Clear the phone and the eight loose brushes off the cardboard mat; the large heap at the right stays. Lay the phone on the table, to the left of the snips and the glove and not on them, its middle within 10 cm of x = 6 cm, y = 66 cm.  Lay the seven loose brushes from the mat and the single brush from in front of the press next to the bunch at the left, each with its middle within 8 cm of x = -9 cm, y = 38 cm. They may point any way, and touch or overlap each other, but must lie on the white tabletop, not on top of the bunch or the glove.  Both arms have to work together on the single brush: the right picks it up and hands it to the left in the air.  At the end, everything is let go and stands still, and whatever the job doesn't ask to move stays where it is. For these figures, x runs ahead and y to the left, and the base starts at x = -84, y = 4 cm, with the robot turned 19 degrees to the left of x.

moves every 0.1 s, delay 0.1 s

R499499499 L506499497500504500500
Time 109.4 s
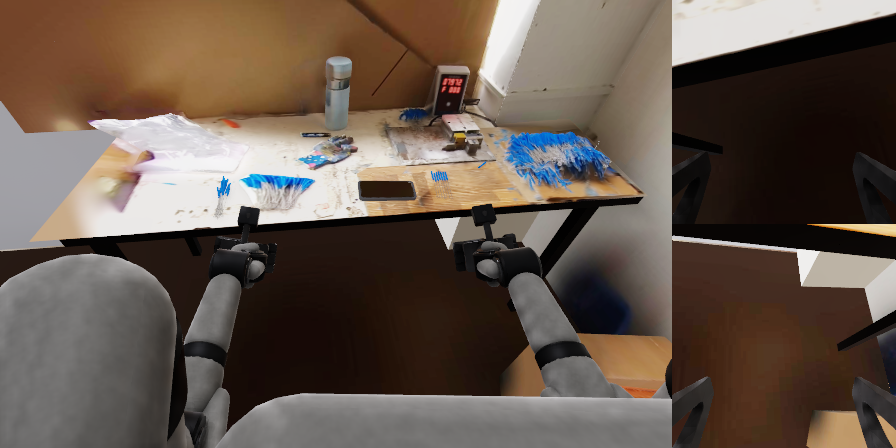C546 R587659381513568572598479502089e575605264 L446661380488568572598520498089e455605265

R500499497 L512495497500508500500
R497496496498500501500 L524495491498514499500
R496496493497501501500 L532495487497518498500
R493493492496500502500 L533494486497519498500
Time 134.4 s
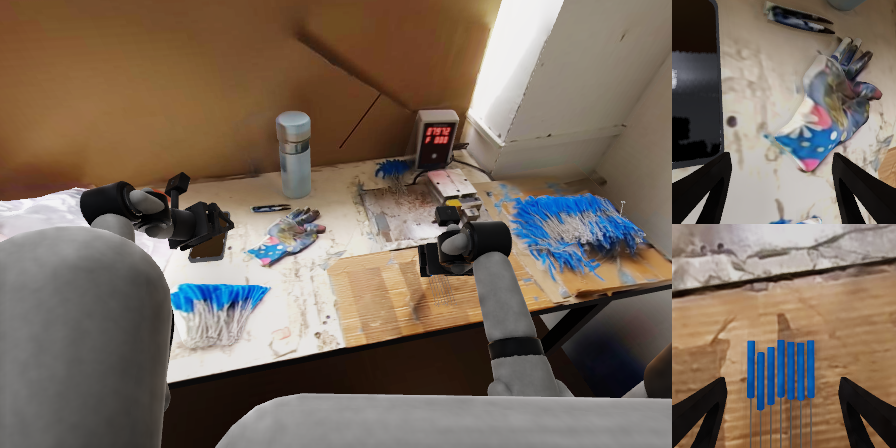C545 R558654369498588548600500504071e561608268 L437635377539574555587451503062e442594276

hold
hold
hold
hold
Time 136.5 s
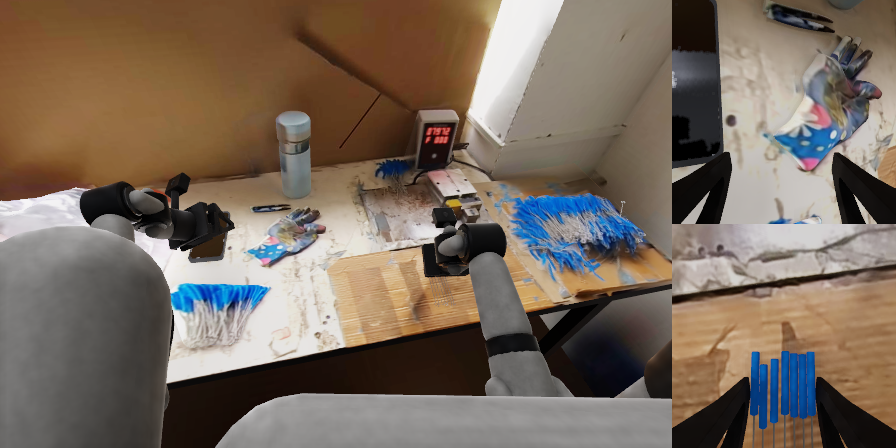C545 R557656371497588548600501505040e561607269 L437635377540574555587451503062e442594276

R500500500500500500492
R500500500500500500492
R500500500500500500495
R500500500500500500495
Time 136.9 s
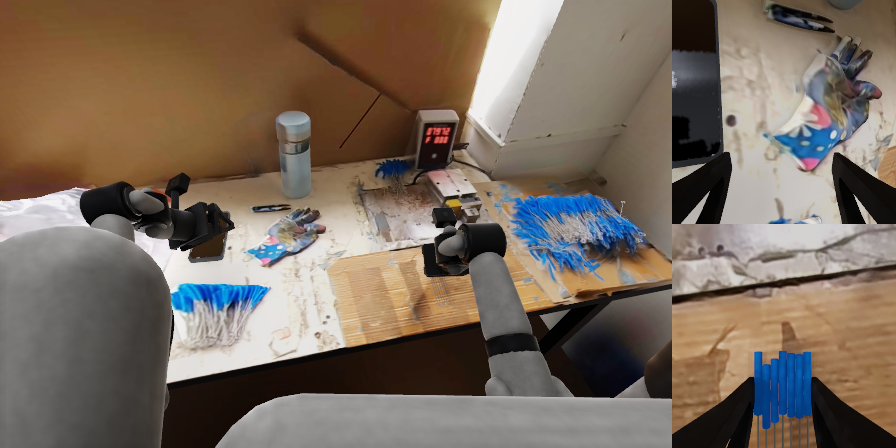C545 R557656371497588548600501505035e561607269 L437635377540574555587451503062e442594276

R500493500500500500506
R500486500
R500475500
R500468501
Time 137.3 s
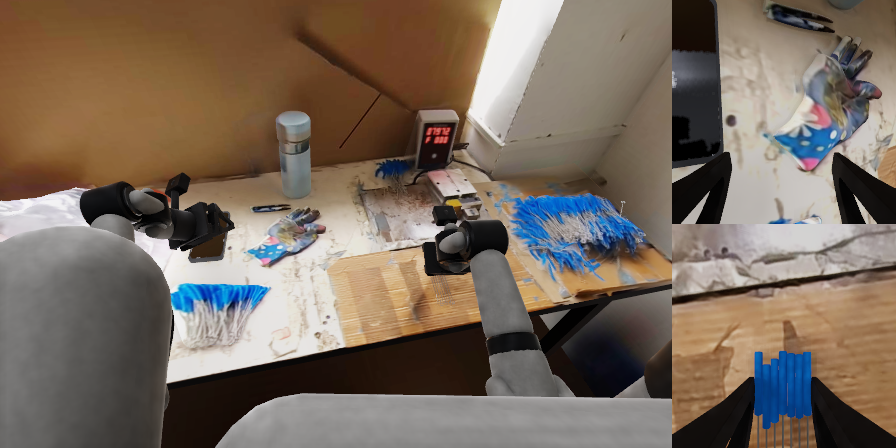C545 R557654370497588547600501505035e561607269 L437635377540574555587451503062e442594276

R500478501
R501492501
R502501499
R502502498
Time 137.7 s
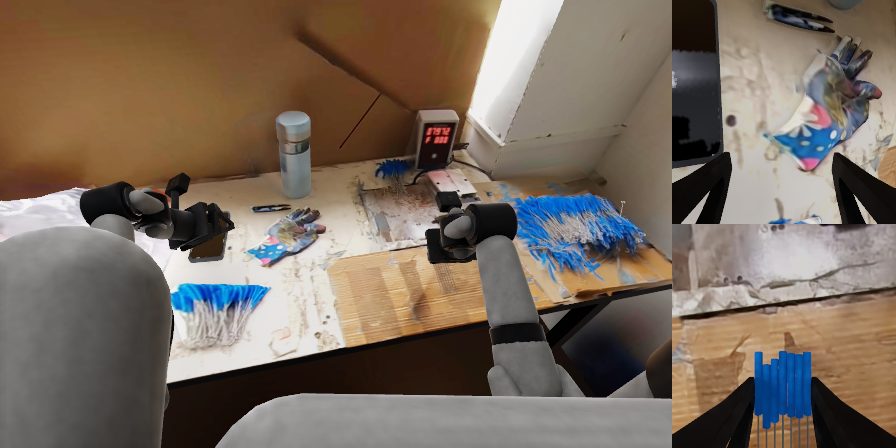C545 R557646372496587549600501505035e562606271 L437635377540574555587451503062e442594276

R501501498
R501501498
R501501498
R501501498
hold
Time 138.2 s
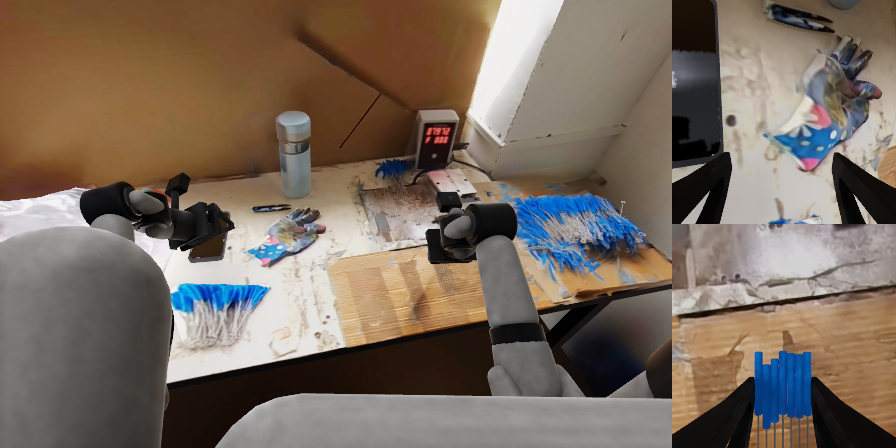C545 R557646371497587548600501505035e562606271 L437635377540574555587451503062e442594276

hold
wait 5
R492500499
R484500499500498500500
R471500497500495501500
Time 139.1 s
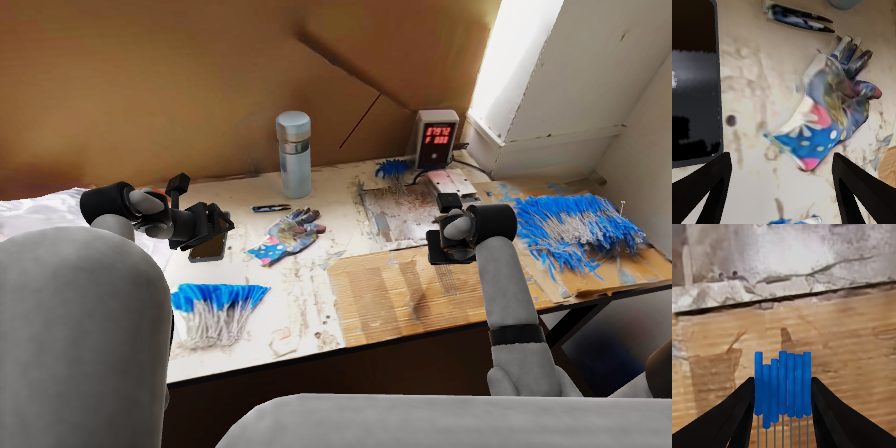C545 R557646371497588548600500504035e561606271 L437635377540574555587451503062e442594276

R463500497500494500500
R463501496500495500500
R463501496500495500500
R464502495500495500500
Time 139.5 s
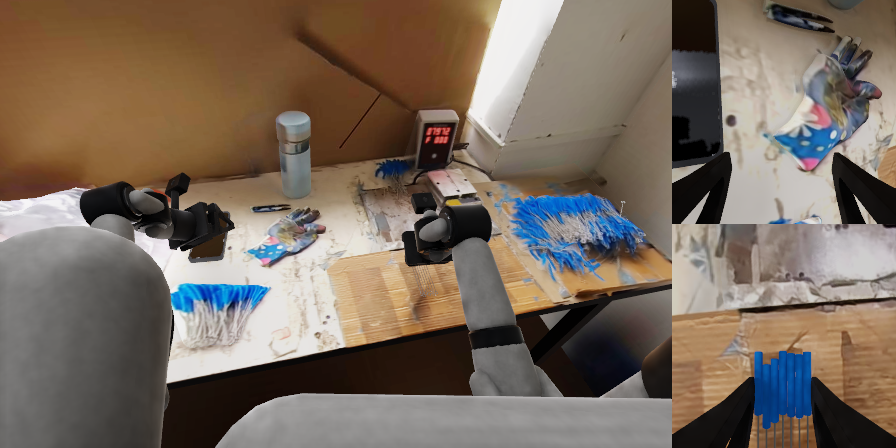C545 R543645370493587548599501512035e557607270 L437635377540574555587451503062e442594276

R462503495499494500500
R475502497500496500500
R475501498500496500500e484500499
R469501498500496499500e480499499
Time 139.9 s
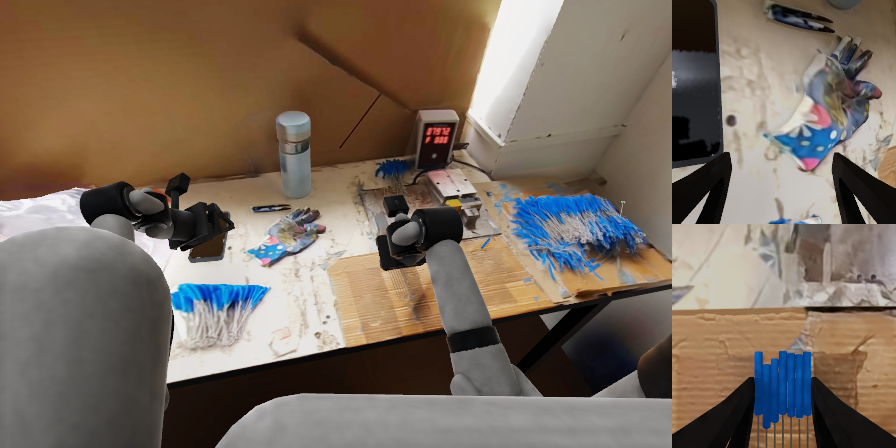C545 R531646368491588547598500518035e552607270 L437635377540574555587451503062e442594276

R455501495500493502500
R470501497500495501500
R475501498500496500500
R469501498500496499500
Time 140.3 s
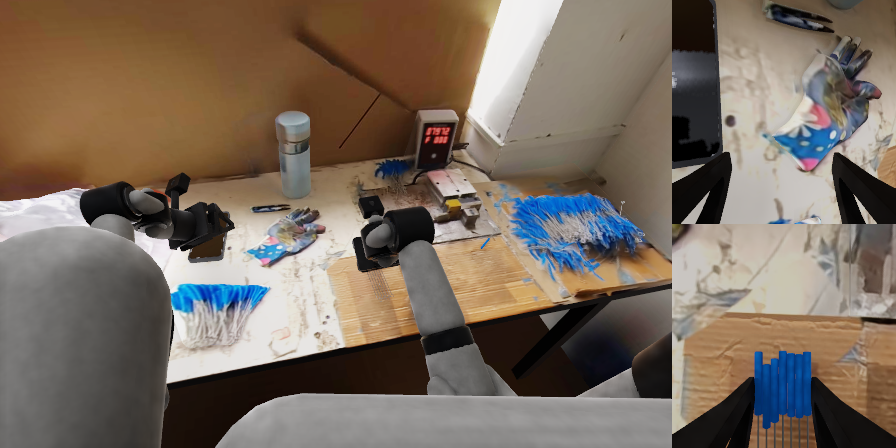C545 R518646366487588546597501525035e546606270 L437635377540574555587451503062e442594276

R459500497501494500500
R472498500501496501500
R475501498500496500500e484497499
R469502497500495499500e480496500
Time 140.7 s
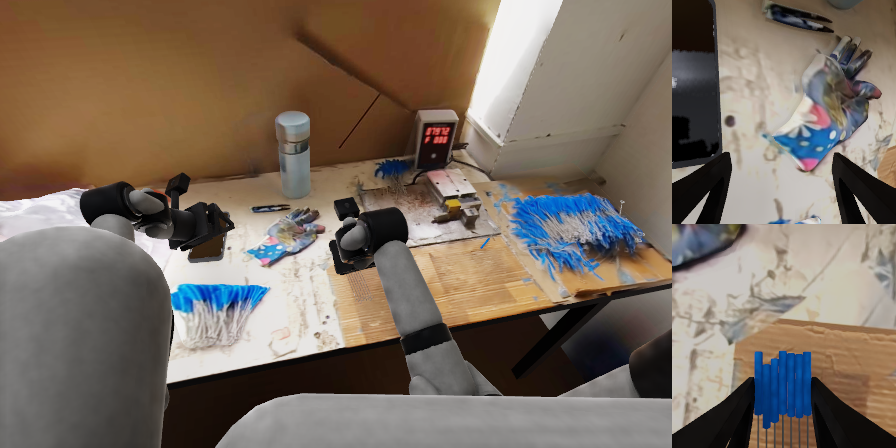C546 R505642357486588546596500529035e538602263 L435632370540574554587451502062e438591268

R454501494500493502500
R469499498501496502500
R474501499501496501500
R468503497500495499500
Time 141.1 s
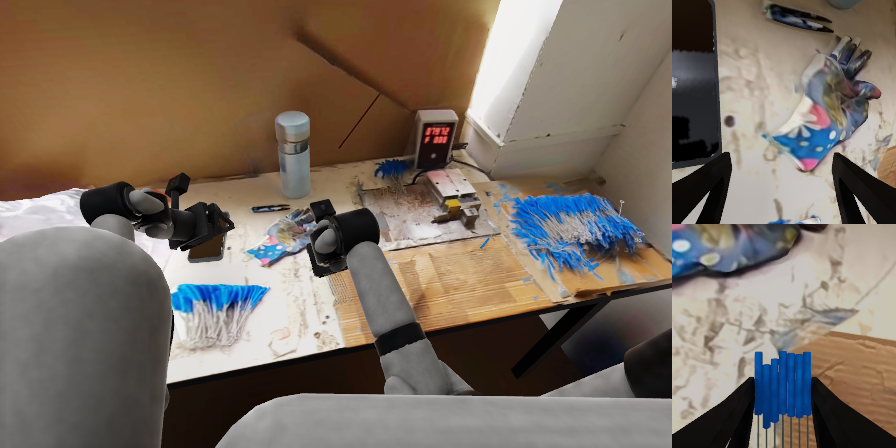C546 R492643356482588545594502535035e531600263 L435632370540574554587451502062e438591268

R462504495500494500500
R476499500501497501500
R485505501e487496498
R485511500501499499500e487496497
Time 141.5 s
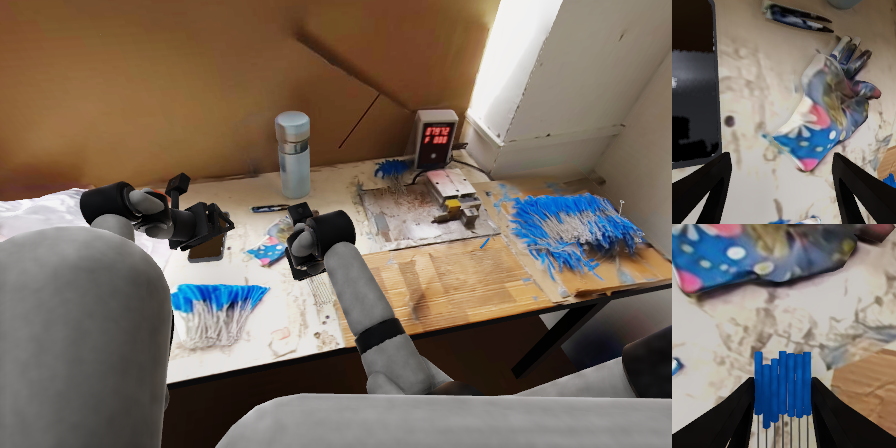C546 R482644355480588544592501539035e527598265 L435632370540574554587451502062e438591268

R480513496
R485510497
R490505500501498500500
R493506500
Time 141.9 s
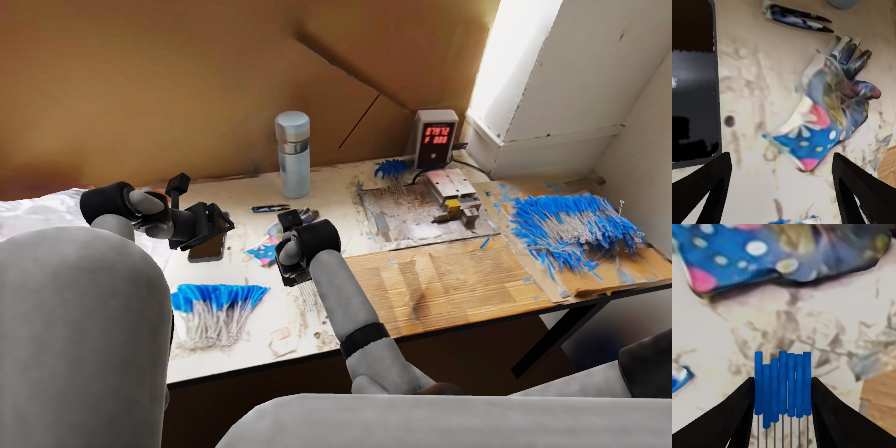C546 R477648354480588543592501540035e524596264 L435632370540574554587451502062e438591268

R495508500
R495508500
R496507501
R497506501
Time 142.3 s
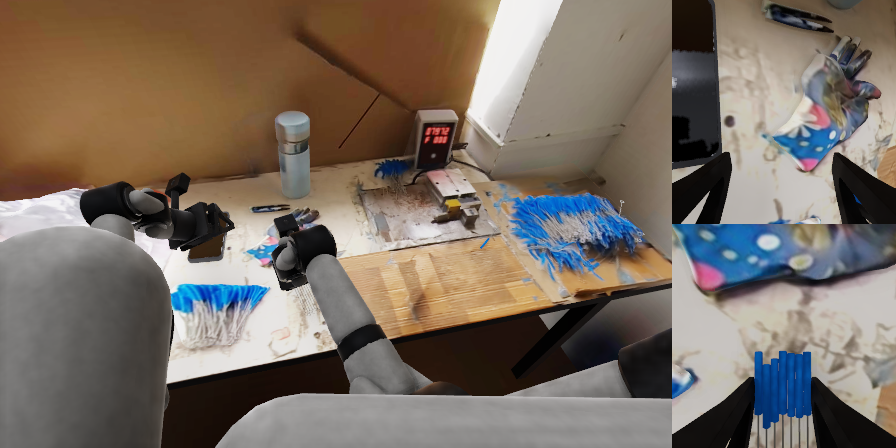C546 R475651354479588543591501541035e523596264 L435632370540574554587451502062e438591268

R498505501
R499504502
R499503502500500500514
R500501501500500500513
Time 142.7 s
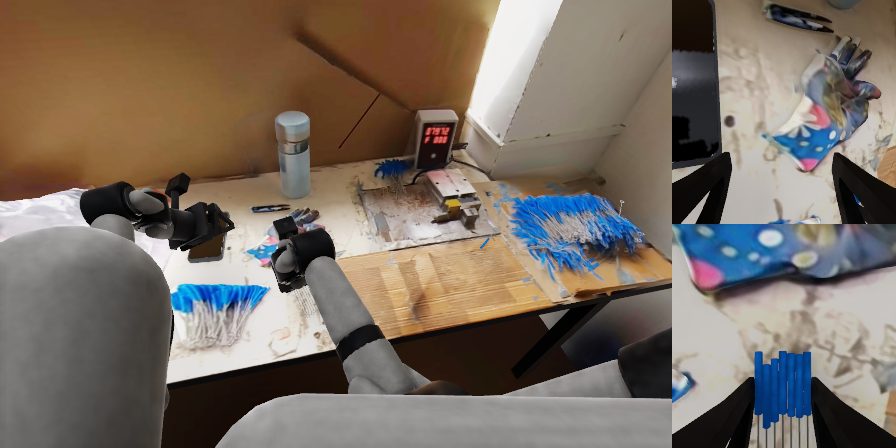C546 R475653354479588543591502541037e523596264 L435632370540574554587451502062e438591268

R499500501501500500509e496500498
hold
R496500500
R497499501
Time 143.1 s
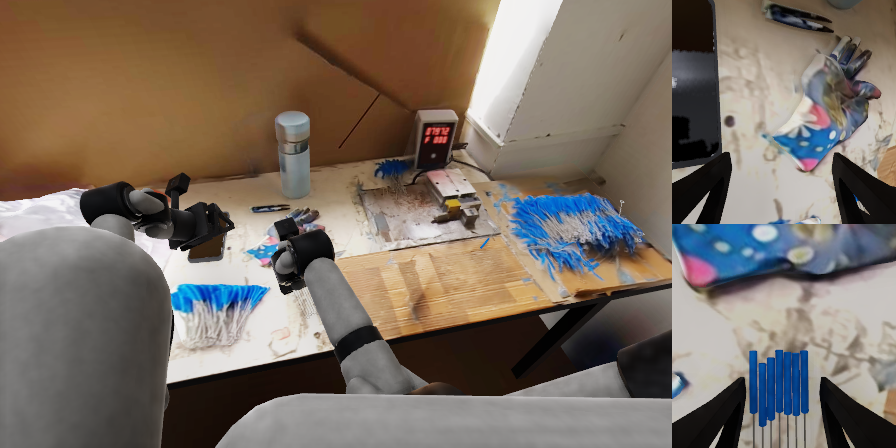C546 R475653354480588544591500541047e522596264 L435632370540574554587451502062e438591268

R498499501
hold
hold
hold
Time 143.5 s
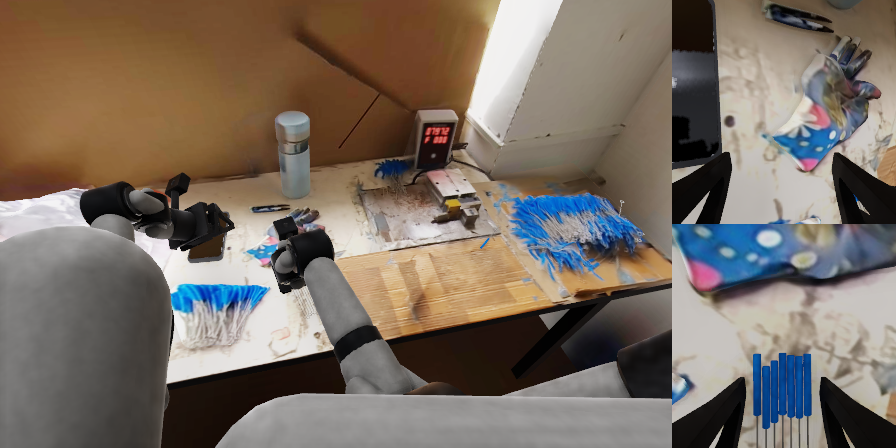C546 R475653354479588544591501541047e522596264 L435632370540574554587451502062e438591268

hold
hold
hold
R501492500
R502483500
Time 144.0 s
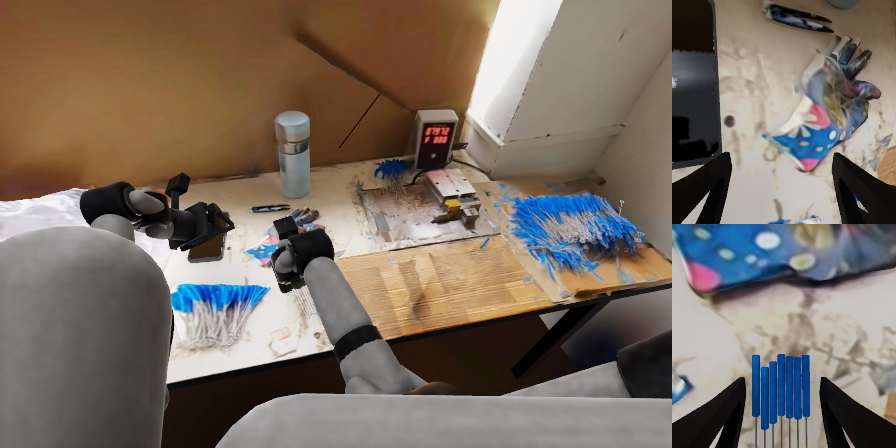C546 R475652355479587544591501541047e522596264 L435632370540574554587451502062e438591268

R515474503500504499500
R527470506501508500500
R535479507502510500500
R523494501500506498500e503504495 Le500500499
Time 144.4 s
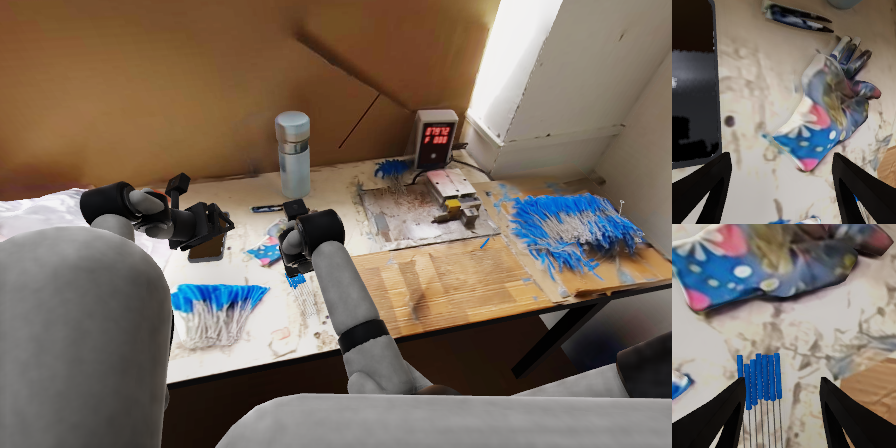C546 R481641357481586547594502534047e522596263 L435632370540574554587451502062e438591268

R524502499499506498500
R518502500499505498500e504503497 Le500501499
R513502500500504498500e505503500 Le500501499
R517499501500505499500
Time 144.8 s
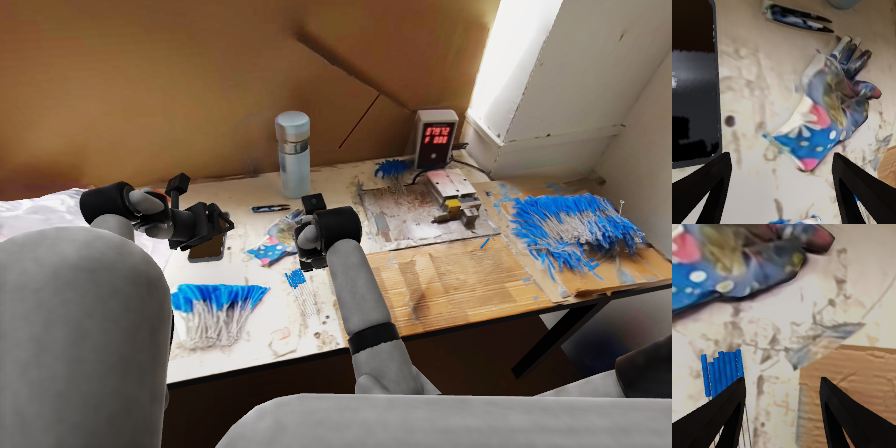C546 R488640358485586548596501527047e523598262 L434632370540574554587451502062e438591268

R517498502500504499500e505503500 Le500501499
R513498502500503499500
R504501499e502501500 Le500501499
R504500499e503501501 Le500501499
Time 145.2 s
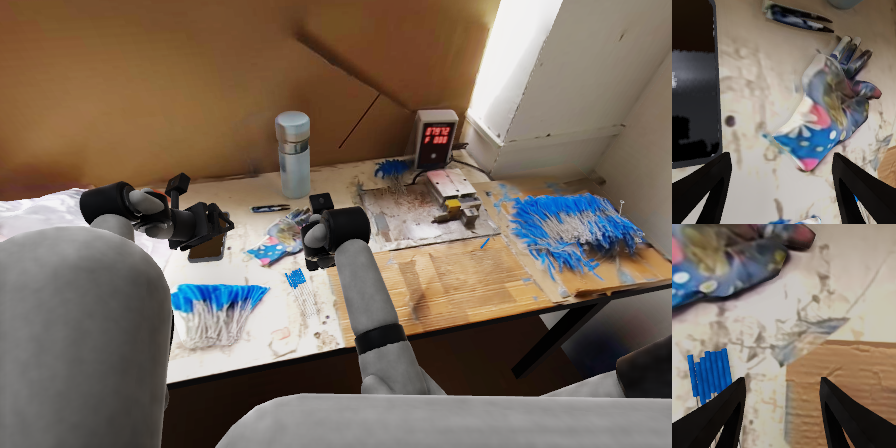C546 R492640358487586549597501524047e524598261 L434632370540574554587451502062e438591268

R503500499e505501502 Le500501499
R519501502500505498500
R519501503500505498500e506503500 Le500501499
R513501501500503499500e507503501 Le500501499
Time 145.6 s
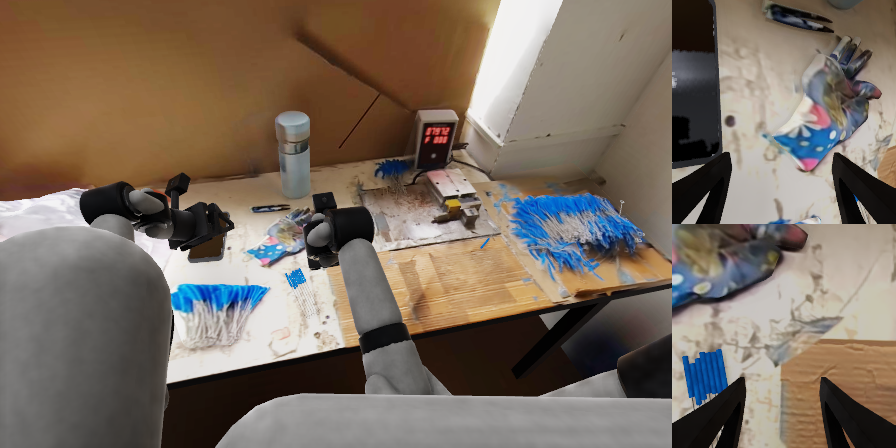C546 R495639359489586550598501521047e526599262 L434632370540574554587451502062e438591268

R517501502501504499500
R518500503501504498500e506503499 Le500501499
R527500505501507499500
R517501502500505499500e505503499 Le500501499
